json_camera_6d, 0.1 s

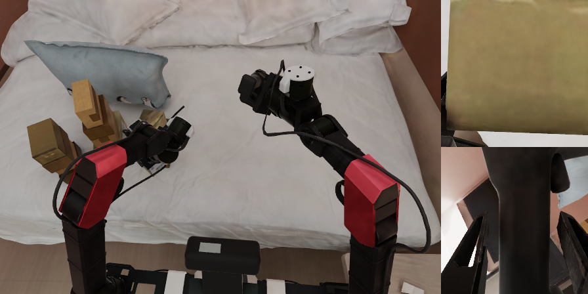R 91 -173 675, -44 -58 68, -39 81 43, 44. L -222 13 793, -47 0 89, 68 -64 36, 80. Camera 919, -2 -52 -85
{"right": {"position": [0.091, -0.173, 0.675], "rotation": [0.807, 0.073, 0.586, -0.389, 0.812, 0.435], "gripper": 0.044}, "left": {"position": [-0.222, 0.013, 0.793], "rotation": [-0.563, -0.771, -0.297, 0.683, -0.636, 0.358], "gripper": 0.080}}

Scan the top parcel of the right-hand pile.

{"right": {"position": [0.091, -0.173, 0.675], "rotation": [0.807, 0.072, 0.586, -0.388, 0.813, 0.434], "gripper": 0.000}, "left": {"position": [-0.212, 0.037, 0.811], "rotation": [-0.563, -0.771, -0.296, 0.664, -0.636, 0.393], "gripper": 0.039}}
